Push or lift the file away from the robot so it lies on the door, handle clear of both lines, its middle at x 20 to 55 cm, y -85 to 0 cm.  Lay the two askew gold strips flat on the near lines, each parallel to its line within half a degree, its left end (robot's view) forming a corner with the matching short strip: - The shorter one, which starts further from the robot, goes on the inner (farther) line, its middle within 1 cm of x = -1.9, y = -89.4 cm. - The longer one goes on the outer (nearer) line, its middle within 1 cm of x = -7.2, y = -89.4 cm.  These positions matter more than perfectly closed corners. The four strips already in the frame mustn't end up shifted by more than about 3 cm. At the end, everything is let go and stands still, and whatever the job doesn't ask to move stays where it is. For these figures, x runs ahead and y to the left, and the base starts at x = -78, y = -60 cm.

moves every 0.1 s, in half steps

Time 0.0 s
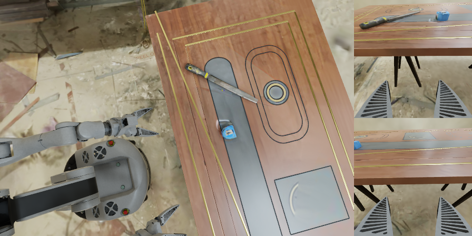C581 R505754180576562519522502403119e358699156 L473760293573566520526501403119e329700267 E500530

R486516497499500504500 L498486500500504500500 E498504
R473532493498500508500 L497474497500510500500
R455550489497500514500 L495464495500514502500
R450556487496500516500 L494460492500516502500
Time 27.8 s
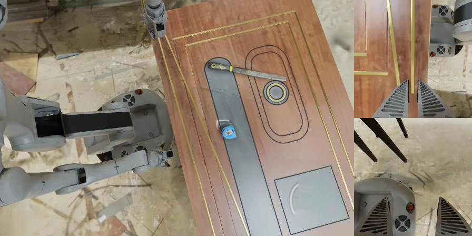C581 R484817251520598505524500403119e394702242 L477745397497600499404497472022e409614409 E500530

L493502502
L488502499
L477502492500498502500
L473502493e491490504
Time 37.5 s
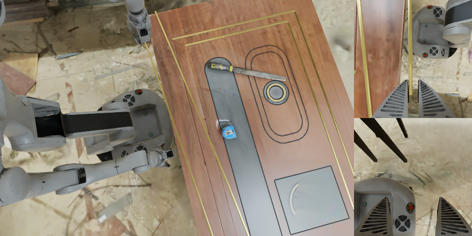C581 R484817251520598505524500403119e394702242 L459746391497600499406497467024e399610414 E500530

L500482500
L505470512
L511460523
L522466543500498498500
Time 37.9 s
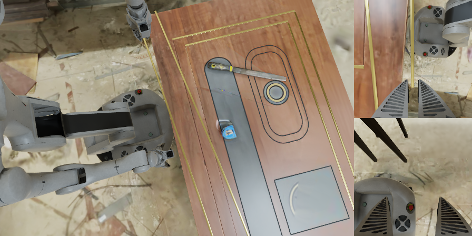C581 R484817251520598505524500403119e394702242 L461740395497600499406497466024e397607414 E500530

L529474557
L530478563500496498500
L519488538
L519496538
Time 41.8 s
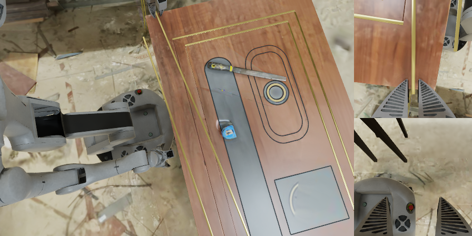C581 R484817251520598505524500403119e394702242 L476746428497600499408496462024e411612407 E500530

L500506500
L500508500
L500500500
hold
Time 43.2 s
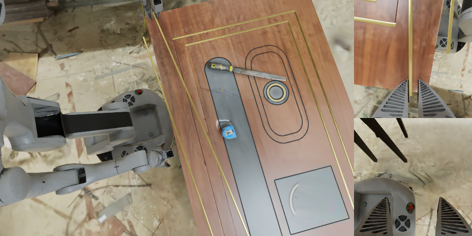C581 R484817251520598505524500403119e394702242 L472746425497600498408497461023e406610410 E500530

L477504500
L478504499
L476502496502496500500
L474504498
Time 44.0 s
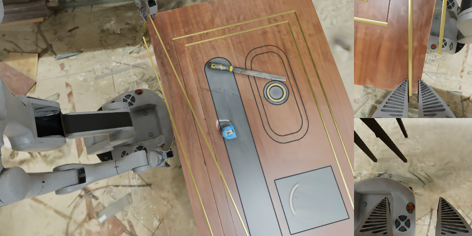C581 R484817251520598505524500403119e394702242 L466746423498600498409498459024e401608412 E500530

L485504501501498502500
L484504500
L483504502501496502500
L485504502
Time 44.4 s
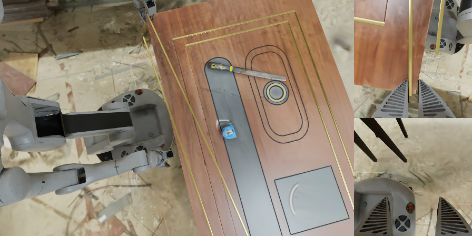C581 R484817251520598505524500403119e394702242 L464746422498600499409497458024e400607413 E500530

L487504503
L489504503
L491504504
L493504504
L493504504
L493502504
L493502504
L493504504
L481504502
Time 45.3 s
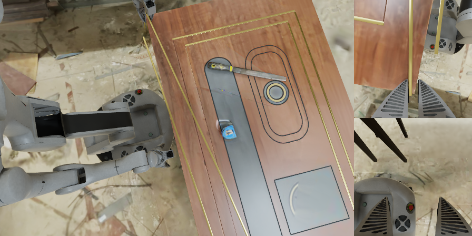C581 R484817251520598505524500403119e394702242 L464746422498600499409497458024e399607413 E500530

L469502499501498504500
L470502497
L474502496
L476502496500498502500
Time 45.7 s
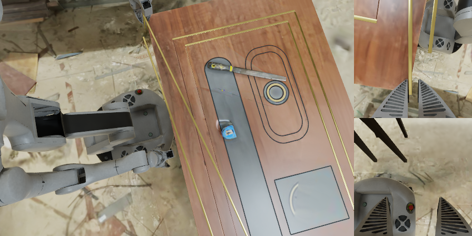C581 R484817251520598505524500403119e394702242 L460746421497600499410496457024e397607414 E500530

L477502494
L477502494500496500500
L477502494
L488502499
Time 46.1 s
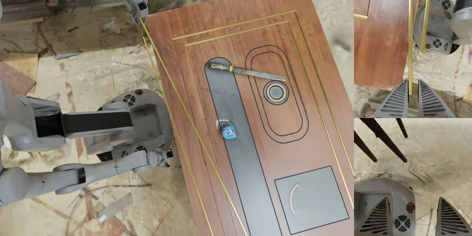C581 R484817251520598505524500403119e394702242 L454747419496600498411495455024e393607416 E500530

L498498501e500490498
L496500501e502490499
L505492495
L501496494
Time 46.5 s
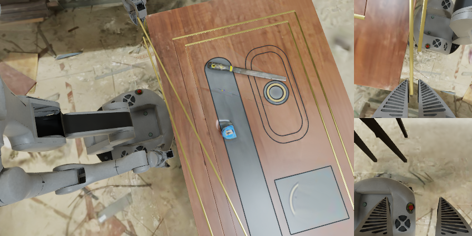C581 R484817251520598505524500403119e394702242 L453747419496600498411496455024e392606416 E500530

L504498501
L511498507
L515500508
L512500503e516494494
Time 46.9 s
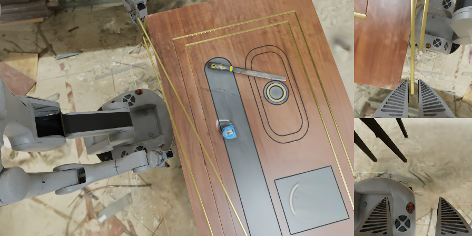C581 R484817251520598505524500403119e394702242 L453747419496600499411495455024e393605415 E500530

L508500500e512494495
L512496503
L510496500
L508498500
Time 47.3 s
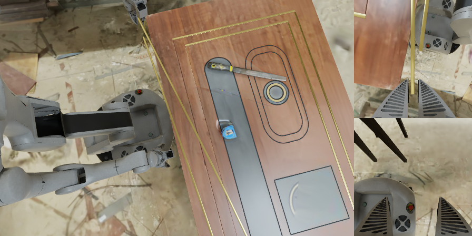C581 R484817251520598505524500403119e394702242 L453747420496600499411496455024e394605415 E500530

L508498500
L506498499
L504498499
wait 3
L500504500503500495500
L500506500505500487500
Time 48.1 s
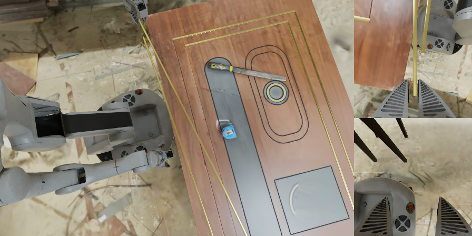C581 R484817251520598505524500403119e394702242 L455747419500600500410500456024e392605415 E500530

L491510504503500495500
L493508502499498504500
L495506505499500506476
L494506501499500504476e514494495
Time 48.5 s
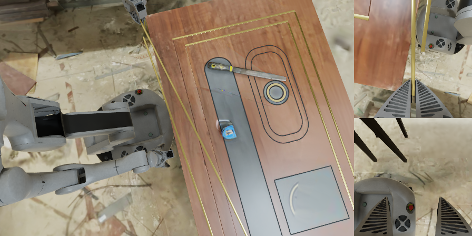C581 R484817251520598505524500403119e394702242 L454748419500600500411500455009e391605416 E500530

L494504499500500502492
L499500504502500500492
L499502504500500500492
hold
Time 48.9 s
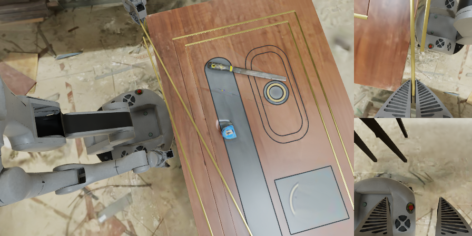C581 R484817251520598505524500403119e394702242 L454748420500600500411499455008e392604415 E500530

hold
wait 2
L498494500
L498484501502500500492
L500482500
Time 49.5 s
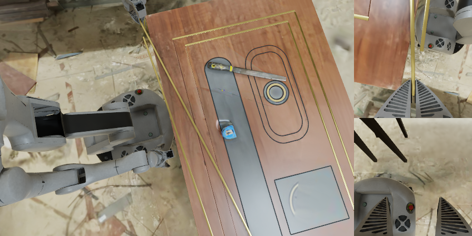C581 R484817251520598505524500403119e394702242 L454747420500600500410500455008e391604415 E500530

L500484500
L508490502
L518494502501502502492e528488488
L535496500501506502492e546490482
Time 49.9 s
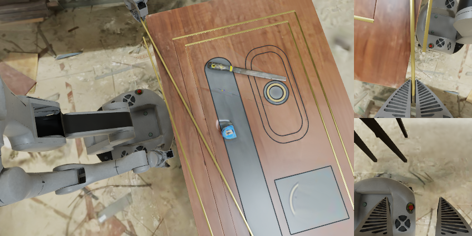C581 R484817251520598505524500403119e394702242 L457744420499600501410500456008e394602414 E500530

L548500499500508500492
L559502496500508500492
L564506489500510502492
L546506489500508502492
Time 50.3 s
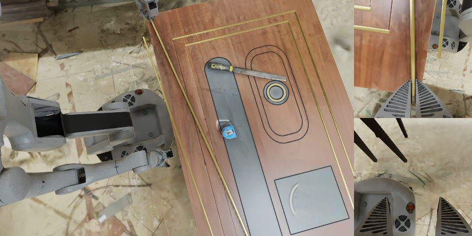C581 R484817251520598505524500403119e394702242 L469744420500600501408500462008e405602409 E500530

L543506484500506502492
L557504479500506502492
L546504480500506502492
L544506474500506502492
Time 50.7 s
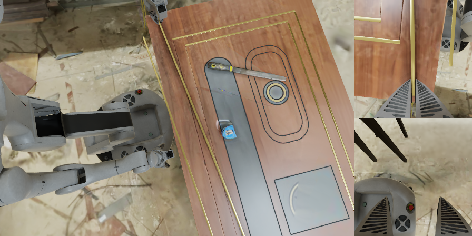C581 R484817251520598505524500403119e394702242 L479744417499600502406500465009e414605404 E500530

L555504468500506500492
L551504469500506500492
L546506462500506502492
L550504455500506502492
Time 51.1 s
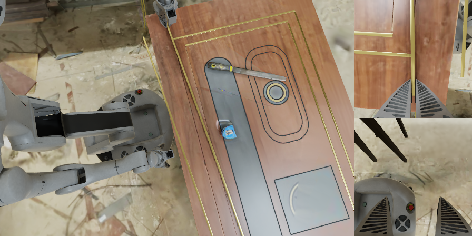C581 R484817251520598505524500403119e394702242 L490744411500600502405500469009e422607397 E500530

L546504456498506501492
L543506451498506501492
L545506443
L538504447500504500492
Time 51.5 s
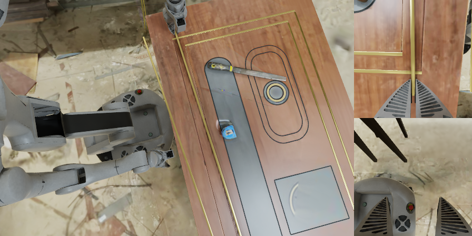C581 R484817251520598505524500403119e394702242 L500744402500600502404500472009e430611389 E500530

L534504447500504500492
L535502441
L534502438500502502492
L519504464
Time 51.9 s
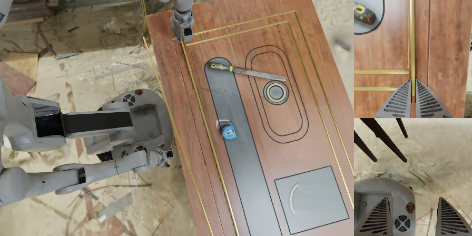C581 R484817251520598505524500403119e394702242 L507744392500600502403500475009e434613382 E500530

L514504468
L512502466500500498492
L513502464e504502491
L512500470
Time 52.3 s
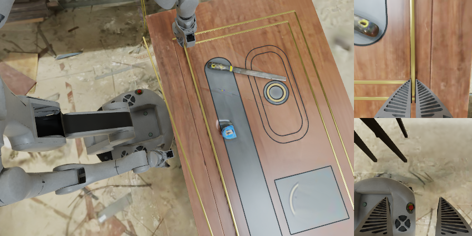C581 R484817251520598505524500403119e394702242 L510744385501600502403501475009e436613379 E500530

L504504483
L503504488500500498492
L505504487
L505502487
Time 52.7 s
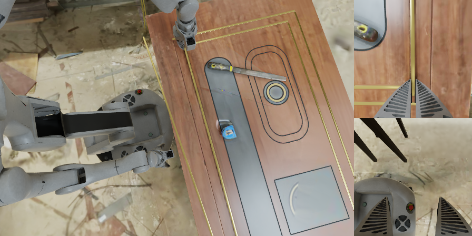C581 R484817251520598505524500403119e394702242 L510745383501600502403502476009e436614378 E500530

L507500487
L505502489500498498492
L502502492
L499506496499498504492
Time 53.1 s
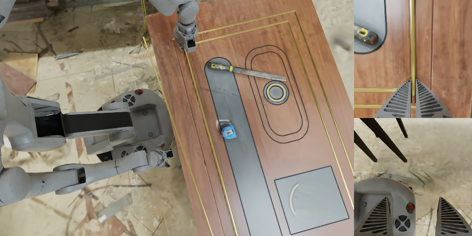C581 R484817251520598505524500403119e394702242 L511745381502600502403503476009e437614378 E500530

L502506499498498508492
L501508494
L499506494
L499502496
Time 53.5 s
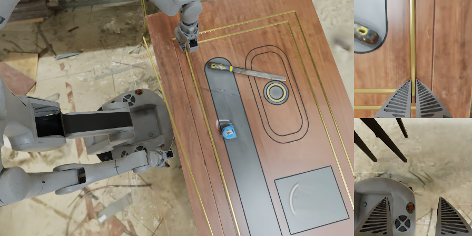C581 R484817251520598505524500403119e394702242 L511746381499600502403500475009e438617374 E500530

hold
hold
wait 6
L500502500500500500516
L500502500500500500516
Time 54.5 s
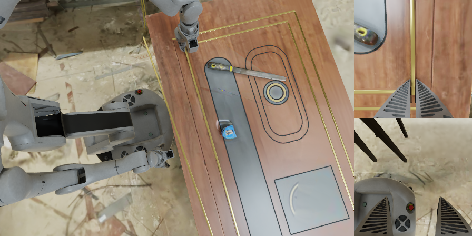C581 R484817251520598505524500403119e394702242 L511746381499600502403499475015e439617374 E500530

L500500500500500500513
hold
hold
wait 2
L487484503
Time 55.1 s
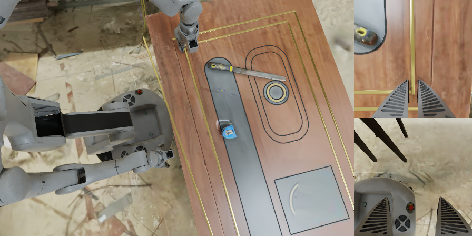C581 R484817251520598505524500403119e394702242 L511746381499600502403499475022e439617374 E500530

L473468508
L454466518
L439472520500494498500
L431474522498494500500
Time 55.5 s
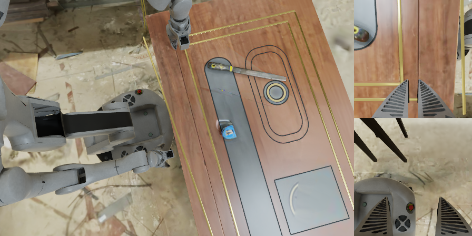C581 R484817251520598505524500403119e394702242 L501740382499600501403500475022e432607385 E500530

L458482519
L459490517500494500500
L438494516
L427492519500494500500
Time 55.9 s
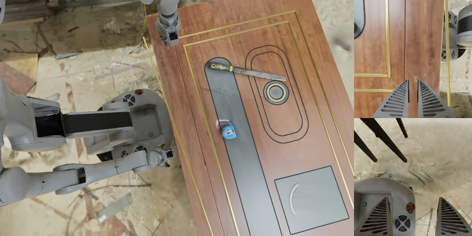C581 R484817251520598505524500403119e394702242 L490738385499600501404500473022e424601394 E500530

L457492514
L455496514
L438502518500494500500
L427502521500494500500
